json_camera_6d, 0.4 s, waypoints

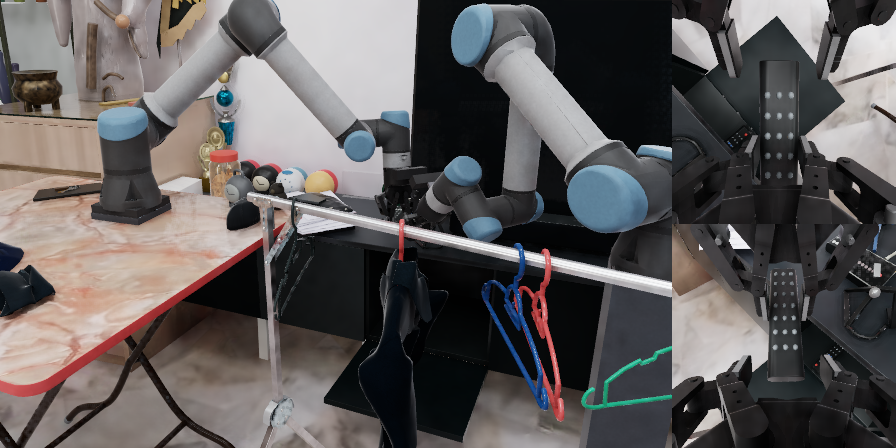R 206 16 1620, -29 47 83, 91 -14 40, 62. L 172 -3 1688, 5 98 20, -90 13 -41, 34. Camera 1229, 0 -94 -33
{"right": {"position": [0.206, 0.016, 1.620], "rotation": [-0.299, -0.872, 0.388, 0.908, -0.136, 0.396], "gripper": 0.062}, "left": {"position": [0.172, -0.003, 1.688], "rotation": [0.423, 0.164, -0.891, -0.905, 0.132, -0.405], "gripper": 0.034}}

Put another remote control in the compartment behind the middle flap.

{"right": {"position": [0.204, 0.018, 1.623], "rotation": [-0.299, -0.872, 0.388, 0.908, -0.136, 0.396], "gripper": 0.058}, "left": {"position": [0.173, -0.004, 1.688], "rotation": [0.423, 0.164, -0.891, -0.905, 0.132, -0.405], "gripper": 0.000}}
